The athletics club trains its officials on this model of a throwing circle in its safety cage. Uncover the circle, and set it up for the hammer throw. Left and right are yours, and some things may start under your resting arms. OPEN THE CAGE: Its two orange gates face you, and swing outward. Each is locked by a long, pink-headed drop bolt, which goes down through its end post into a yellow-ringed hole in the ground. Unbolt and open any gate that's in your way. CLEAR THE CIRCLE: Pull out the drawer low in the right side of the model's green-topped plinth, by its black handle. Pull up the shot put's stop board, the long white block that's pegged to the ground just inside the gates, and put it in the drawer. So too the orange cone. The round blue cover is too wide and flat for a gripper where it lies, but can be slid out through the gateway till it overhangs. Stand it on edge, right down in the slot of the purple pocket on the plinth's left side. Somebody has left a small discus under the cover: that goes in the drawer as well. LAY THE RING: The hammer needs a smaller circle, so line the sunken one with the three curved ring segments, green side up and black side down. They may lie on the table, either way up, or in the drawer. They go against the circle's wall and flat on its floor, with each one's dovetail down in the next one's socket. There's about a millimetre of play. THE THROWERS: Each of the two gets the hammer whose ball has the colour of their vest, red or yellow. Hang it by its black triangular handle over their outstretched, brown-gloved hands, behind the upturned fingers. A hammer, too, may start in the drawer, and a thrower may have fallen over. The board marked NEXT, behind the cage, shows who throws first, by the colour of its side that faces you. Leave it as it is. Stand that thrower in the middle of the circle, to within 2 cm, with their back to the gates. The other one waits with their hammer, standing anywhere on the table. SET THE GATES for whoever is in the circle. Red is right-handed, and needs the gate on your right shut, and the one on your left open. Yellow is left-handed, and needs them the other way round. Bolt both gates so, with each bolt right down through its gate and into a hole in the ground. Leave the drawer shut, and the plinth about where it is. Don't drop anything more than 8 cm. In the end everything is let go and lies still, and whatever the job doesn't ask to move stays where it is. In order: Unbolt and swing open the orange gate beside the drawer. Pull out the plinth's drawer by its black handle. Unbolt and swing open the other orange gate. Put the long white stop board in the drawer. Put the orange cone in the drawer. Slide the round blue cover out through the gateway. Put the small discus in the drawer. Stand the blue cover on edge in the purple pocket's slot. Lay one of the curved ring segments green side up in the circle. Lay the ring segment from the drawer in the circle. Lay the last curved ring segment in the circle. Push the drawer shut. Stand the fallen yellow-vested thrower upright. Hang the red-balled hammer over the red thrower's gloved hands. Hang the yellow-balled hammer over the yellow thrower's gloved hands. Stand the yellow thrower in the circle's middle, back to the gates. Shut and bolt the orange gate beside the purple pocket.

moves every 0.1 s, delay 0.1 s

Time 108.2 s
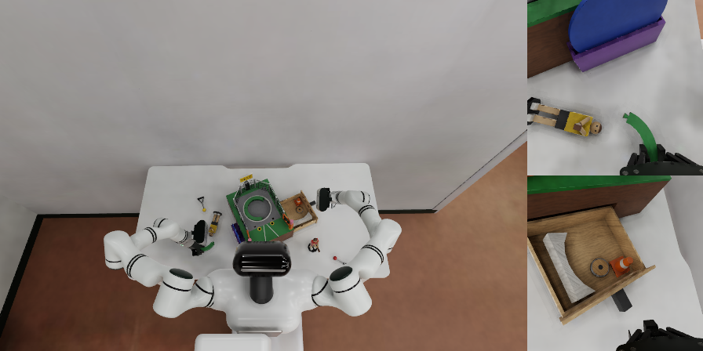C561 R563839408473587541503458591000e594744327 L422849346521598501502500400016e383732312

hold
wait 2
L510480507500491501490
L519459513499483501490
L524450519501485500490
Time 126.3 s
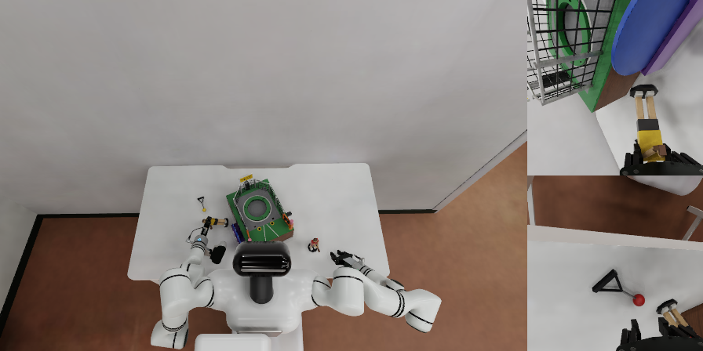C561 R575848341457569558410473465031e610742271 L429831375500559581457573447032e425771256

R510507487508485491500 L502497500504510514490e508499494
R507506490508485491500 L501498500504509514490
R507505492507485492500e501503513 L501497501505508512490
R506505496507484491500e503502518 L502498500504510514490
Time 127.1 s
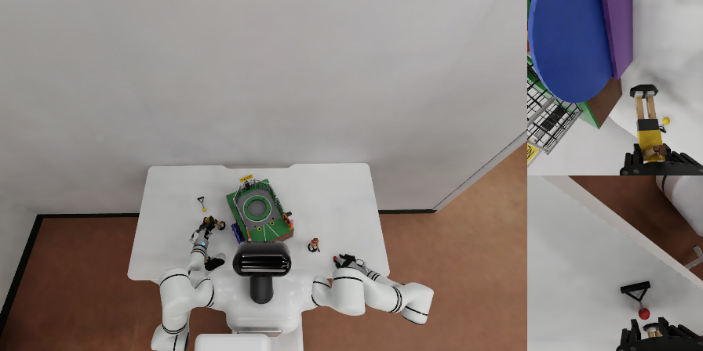C561 R578850337448565555427499432031e610746277 L430829376502549587417549474032e426770253

R504502499e504495512 L501500500503509514490
R505502499e505494514 L501500500503509515490
R505501500 L502500500503510515490
R502502497499498498500 L501501500503510514490
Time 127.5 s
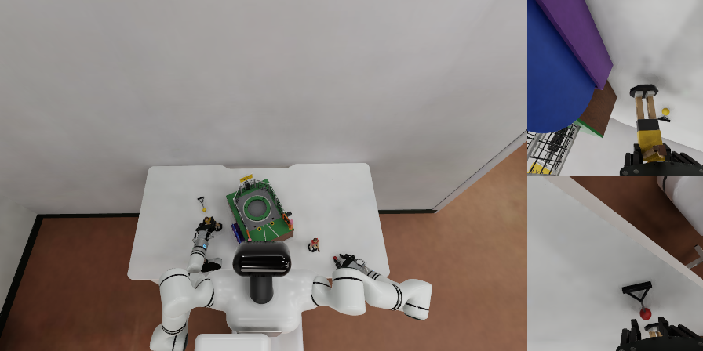C561 R578850337449565556426499433031e610745279 L430829376504546589405529489032e425769253

R501503495499498498500 L501501500503510515490
R501501497 L502502500502510515490
L502503500502509515490
L501506500501506509490
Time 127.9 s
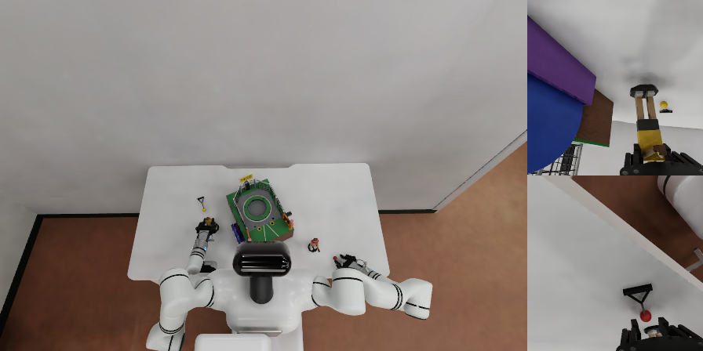C561 R579851336449567555427500432031e611745280 L431830376506544589400506504032e422769254

L501509500
L501508501
Re501499506 L501506501
Re501500505 L501505501501500500490
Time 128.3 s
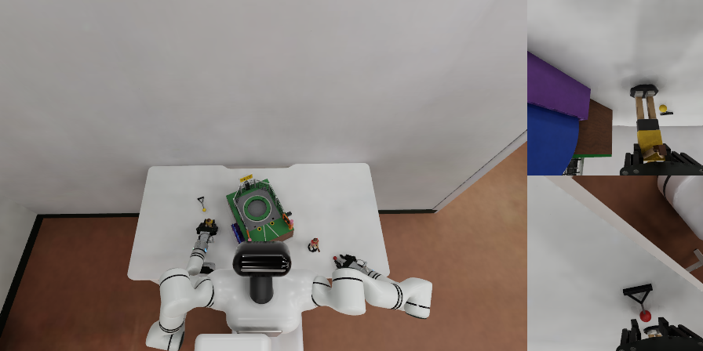C561 R579851336449567554427500431031e611744280 L431834376507545589400501507032e422770255

L500505501
L500506501501501501490
L501503501
L501501500500500500517
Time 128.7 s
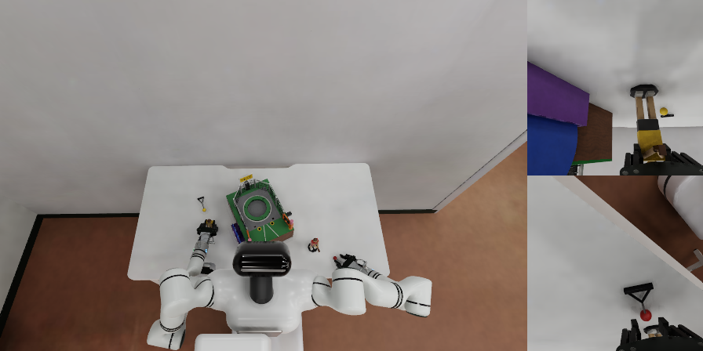C561 R579851337449567554427500431031e611744281 L431836376507544590400500508032e422770256

L500501500499500500517e495499501
L500501500500500500512e495499501
hold
hold
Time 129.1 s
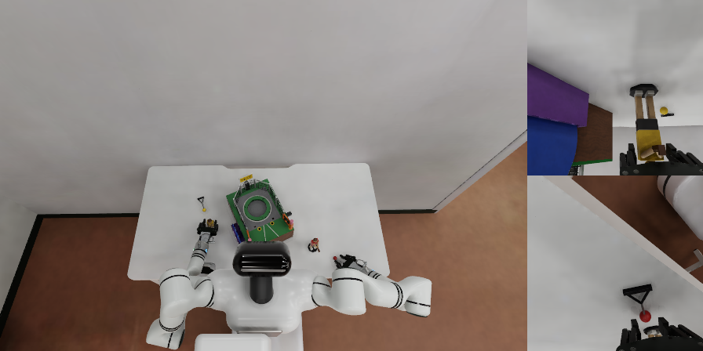C561 R579851336449567554427500431031e611744281 L431836376507544590400500508047e421770256

hold
hold
hold
hold
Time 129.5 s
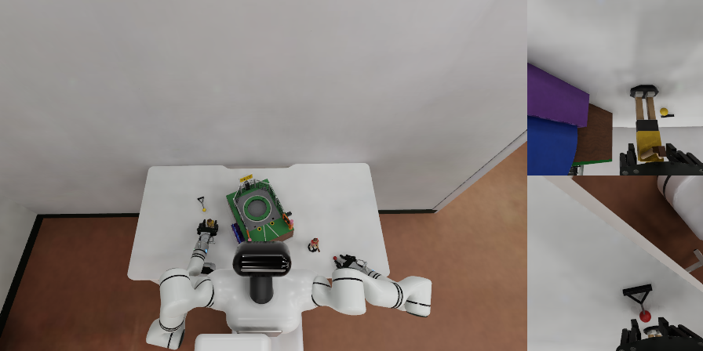C561 R579851336449567554427500431031e611744281 L431836376507544590400500508047e421770256

hold
hold
R493505504
R487510508
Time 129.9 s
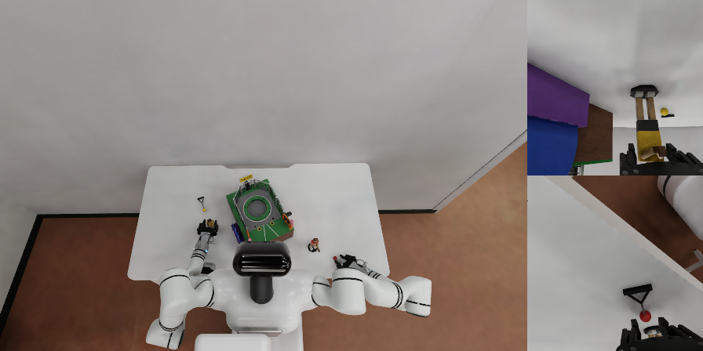C561 R579851336449567554427500431031e611745281 L431836376507544590400500508047e421770256

R485512511
R489512511
R496508507
R499503503500501500477
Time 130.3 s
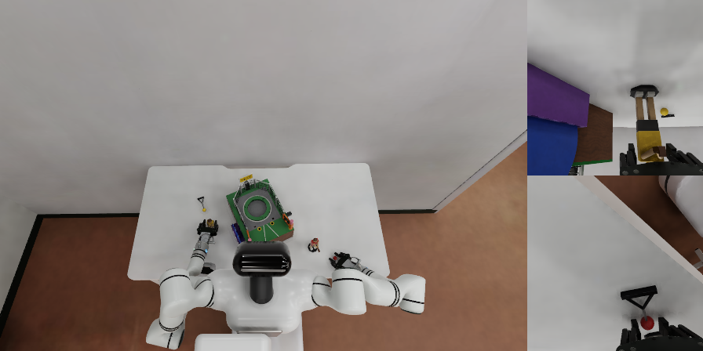C561 R574856340449567554428500431031e609748283 L431836376507544590400500508047e421770256

R501501500500501500477
R500500500500501500486
R500500500500501500492
R501501499500501500492
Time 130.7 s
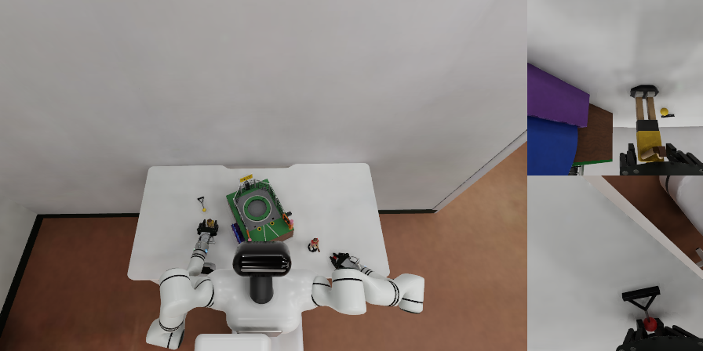C561 R573856341449566555427501431017e609749284 L431836376507544590400500508047e421770256

R502501498499500500492
R501485499
R500470500
R501479500
